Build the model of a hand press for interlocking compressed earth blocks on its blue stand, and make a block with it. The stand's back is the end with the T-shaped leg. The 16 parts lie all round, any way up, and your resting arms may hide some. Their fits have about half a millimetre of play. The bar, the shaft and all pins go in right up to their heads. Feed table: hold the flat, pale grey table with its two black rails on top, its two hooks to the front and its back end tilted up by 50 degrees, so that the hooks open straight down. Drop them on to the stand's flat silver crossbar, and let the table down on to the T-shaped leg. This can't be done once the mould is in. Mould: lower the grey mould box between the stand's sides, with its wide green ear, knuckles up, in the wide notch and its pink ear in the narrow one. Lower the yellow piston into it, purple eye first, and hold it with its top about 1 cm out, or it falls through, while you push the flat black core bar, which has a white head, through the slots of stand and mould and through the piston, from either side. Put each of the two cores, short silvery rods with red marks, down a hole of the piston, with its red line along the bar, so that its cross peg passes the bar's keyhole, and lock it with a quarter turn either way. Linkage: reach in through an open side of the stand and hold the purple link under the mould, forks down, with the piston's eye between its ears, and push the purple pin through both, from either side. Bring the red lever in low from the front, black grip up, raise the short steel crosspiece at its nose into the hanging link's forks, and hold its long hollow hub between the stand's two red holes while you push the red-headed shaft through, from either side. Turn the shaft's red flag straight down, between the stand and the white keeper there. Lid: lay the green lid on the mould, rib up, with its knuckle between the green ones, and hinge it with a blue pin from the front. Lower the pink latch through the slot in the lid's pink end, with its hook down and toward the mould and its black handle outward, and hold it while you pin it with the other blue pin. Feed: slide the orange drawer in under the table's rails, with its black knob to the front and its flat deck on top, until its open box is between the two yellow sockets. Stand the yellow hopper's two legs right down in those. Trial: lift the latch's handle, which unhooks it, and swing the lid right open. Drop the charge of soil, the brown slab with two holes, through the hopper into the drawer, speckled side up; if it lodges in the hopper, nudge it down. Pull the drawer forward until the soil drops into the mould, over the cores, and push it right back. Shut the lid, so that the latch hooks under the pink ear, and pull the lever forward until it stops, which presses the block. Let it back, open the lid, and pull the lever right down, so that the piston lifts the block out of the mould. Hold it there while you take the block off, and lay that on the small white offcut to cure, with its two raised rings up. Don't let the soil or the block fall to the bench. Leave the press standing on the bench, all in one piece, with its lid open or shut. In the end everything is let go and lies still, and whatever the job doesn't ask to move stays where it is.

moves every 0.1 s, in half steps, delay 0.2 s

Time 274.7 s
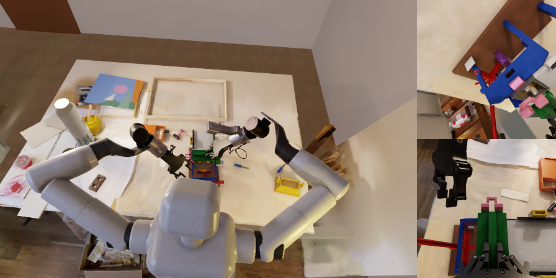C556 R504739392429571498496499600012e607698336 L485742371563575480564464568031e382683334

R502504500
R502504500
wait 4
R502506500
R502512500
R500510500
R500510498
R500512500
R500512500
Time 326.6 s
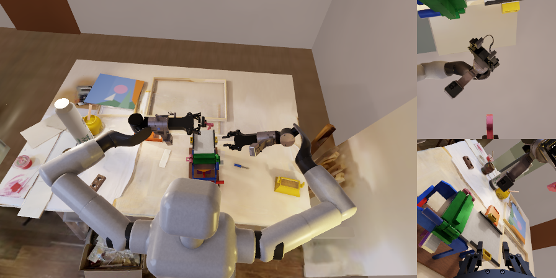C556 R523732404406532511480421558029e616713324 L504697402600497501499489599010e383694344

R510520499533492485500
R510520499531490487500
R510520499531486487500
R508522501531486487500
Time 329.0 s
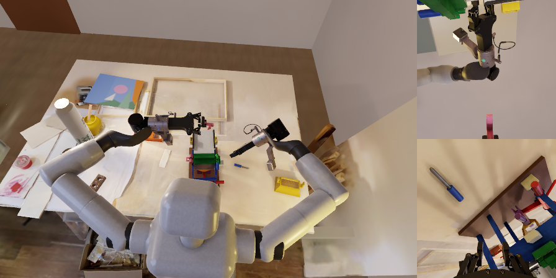C556 R536762405440580500446459426029e609706335 L504697402600497501499489599010e383694344

R508522503509476471500e468444523
R516520503511476469500
R512520503509478469500
R510522501507480467500
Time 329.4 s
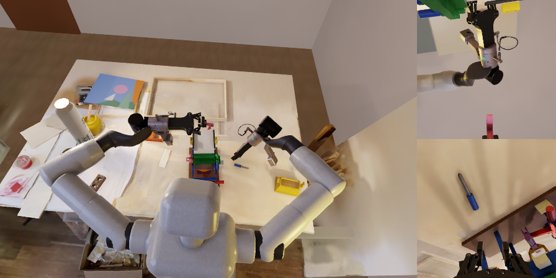C556 R538767406457590497453475415029e604698340 L504697402600497501499489599010e383694344

R508520501505484467500e458456522
R508518499505486471500e459456518
R508512501506488477500
R508510501504490482500
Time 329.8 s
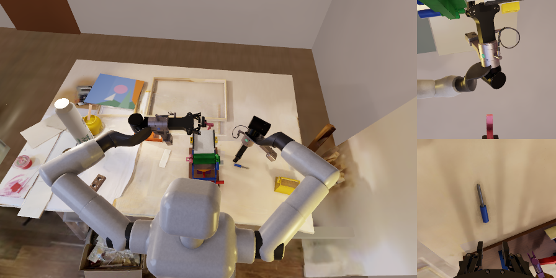C556 R540772406478598497461489409029e598692344 L504697402600497501499489599010e383694344

R506512503502492482500
R506512501502492482500
R504506502503494488500e474474506
R504504502503496490500e478474504
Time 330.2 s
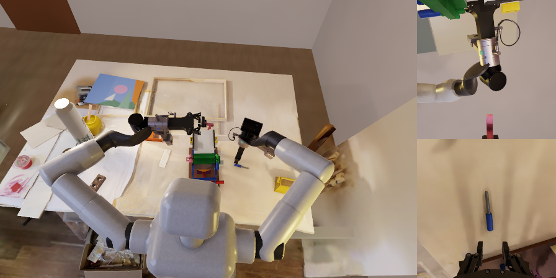C556 R542774406490599499466495406029e593688346 L504697402600497501499489599010e383694344

R508504503503496488500
R504502500501496492500
hold
hold
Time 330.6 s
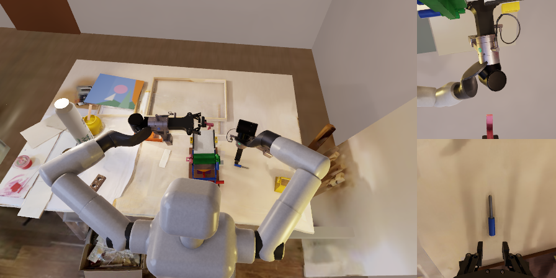C556 R543776406499600500469500405029e589684347 L504697402600497501499489599010e383694344

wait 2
R500506500
R500514500500498502500
R500530498500494504500
R502540496500492504500
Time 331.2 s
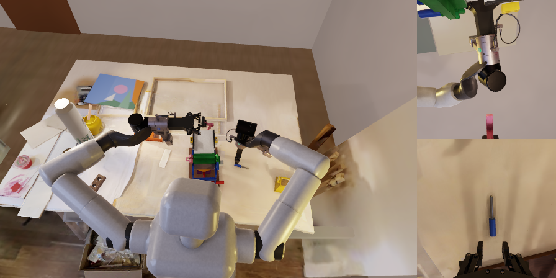C556 R543776406499600501470501405029e588684348 L504697402600497501499489599010e383694344

R501544494498492504500
R502544496
R502538498500498500492
R502532498500500500492
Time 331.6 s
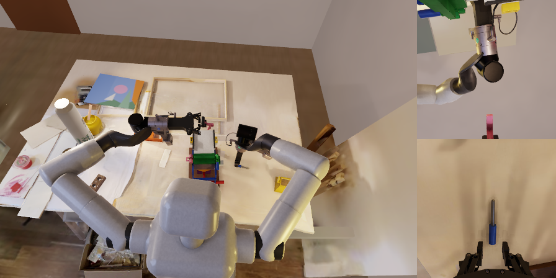C556 R543783406497600501475500403029e590688348 L504697402600497501499489599010e383694344

R500522498500500500489
R500516498498500502493
R498508500
hold
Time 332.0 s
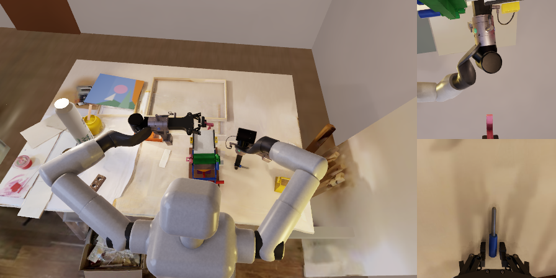C556 R543789406497600501476501403019e590691349 L504697402600497501499489599010e383694344

R500502500500502500483
R500502498500500500483
R498502498500500500489
R498502500500500500489
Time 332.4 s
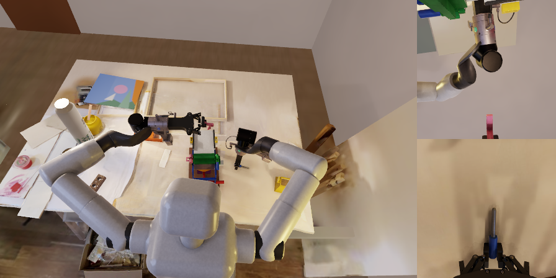C556 R543789406497600501476500403011e590691350 L504697402600497501499489599010e383694344

R498502500500500500489
R500498498
R500494498
R500480500
R500466502
R502444504
R502430502
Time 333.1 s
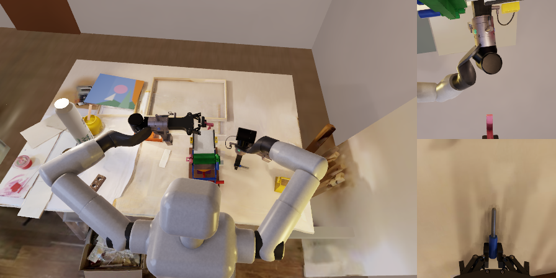C556 R543788405497600501476500403011e590690349 L504697402600497501499489599010e383694344

R502414504
R502406504
R501412506
R501420508
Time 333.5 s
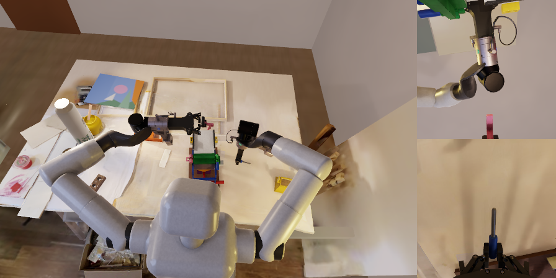C556 R543773405497600500476499403011e590683346 L504697402600497501499489599010e383694344

R503444506
R503462506e487470487
R500482502e489480493
R502492504
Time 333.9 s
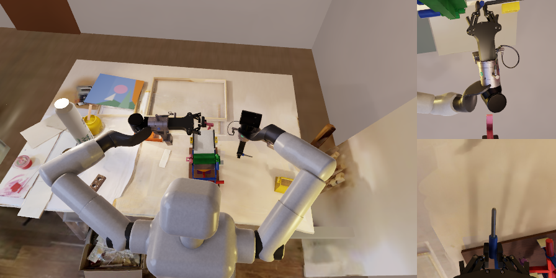C556 R543760405497600500476500403011e588676342 L504697402600497501499489599010e383694344

hold
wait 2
L474550498498498504491e485514485
L420654481489494515491e453542450
L383732446478494522491e434566418
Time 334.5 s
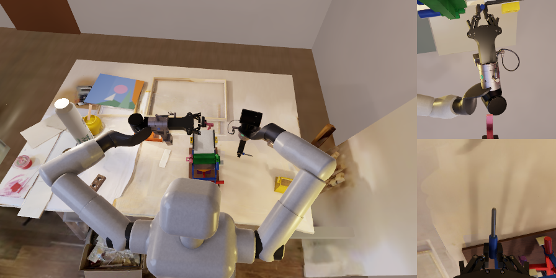C556 R543758405497600501476500403011e587674341 L503698402600498501499489599010e382695342

L404696434477496516491e447558423
L458588460486498505491e476528460
L495516486
L504500496
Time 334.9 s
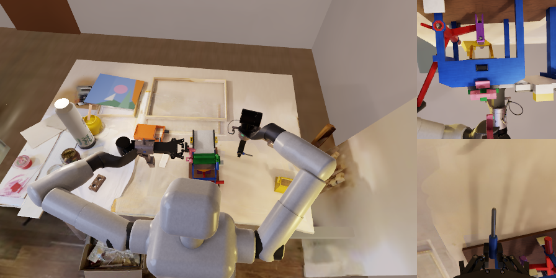C556 R543758405497600501476500403011e587674341 L485733394599510504496498600010e373704331

hold
hold
R500474500
R500450500
R498434504
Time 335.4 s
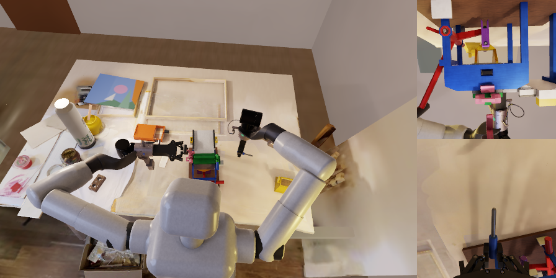C556 R543758405497600501476500403011e587673341 L485734393599510504496499600010e373704330

R498434502
R498460502
R498484502
Re492492497
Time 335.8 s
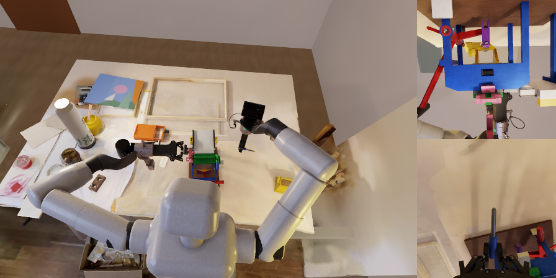C556 R543747405497600501476500403011e585669339 L485734393599510504496499600010e373704330

hold
hold
hold
hold
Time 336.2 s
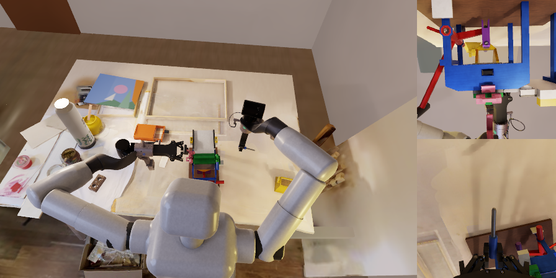C556 R543746406497600501476500403011e584667338 L485734393599510504496499600010e373704330

R490496499500496502490e496498500
R467488495502484504490e490492499
R437478490504468504490e482486498
R405468476507452505490e472480497
R384462462509438507490e465474493
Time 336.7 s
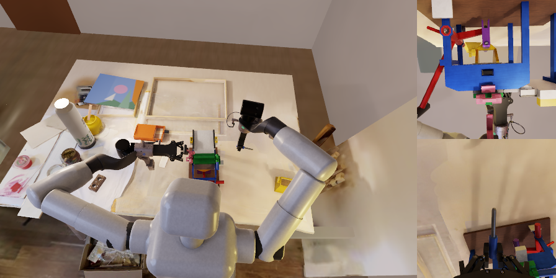C556 R539744405495600502483501401011e582666338 L485734393599510504496499600010e373704330

R373460445509428507490e459470490
R367462430509422505490e453468488
R368468414506420503490e451468486
R376474399504420502490e448470485
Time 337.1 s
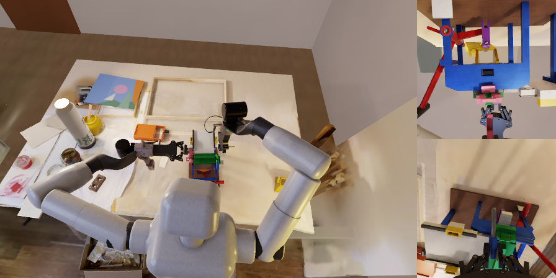C556 R516737397488599503528507404011e576661337 L485734393599510504496499600010e373704330

R392482391502422500490e450472482
R412490390500426498490e454474482
R430498396500434498490e458478482
R450502410498446498490e466482483
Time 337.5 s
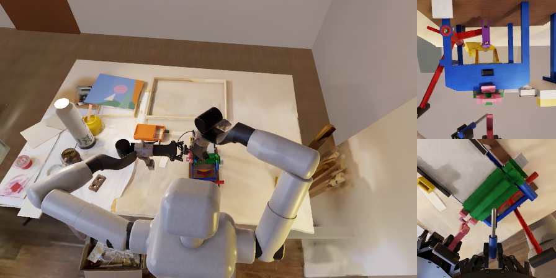C556 R492732377486599498575510434011e566656334 L485734393599510504496499600010e373704330

R466502431498460496490e473488488
R482502457500476496490e483494493
R492502481500490498490e494498497
R499502494
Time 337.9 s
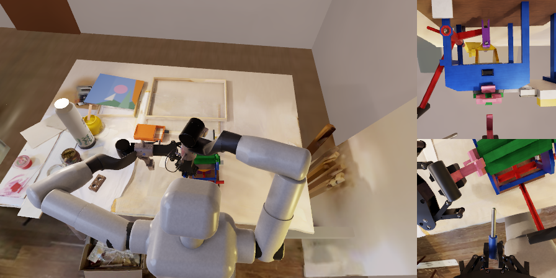C556 R483732361489599493593508463011e560653331 L485734393599510504496499600010e373704330

hold
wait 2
R504512504504494498490e500502502
R512540517512480495490e495506511
R520570526517462488490e490510519
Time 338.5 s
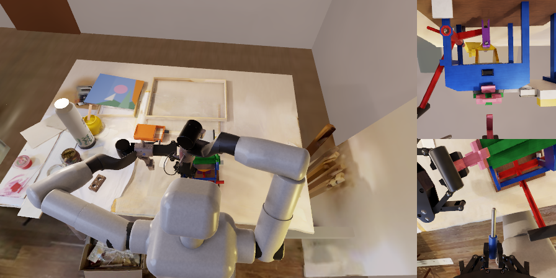C556 R482733360490599493594507467011e559652331 L485734393599510504496499600010e373704330

R528586522517452484490e484514526
R525580510511454485490e486514523
R518556500503468490490e491512517
R508526497500486496490e497506508
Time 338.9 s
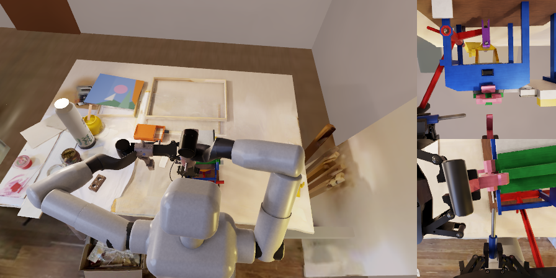C556 R486746365498600504600503494011e557654334 L485734393599510504496499600010e373704330

R502508498
hold
hold
hold
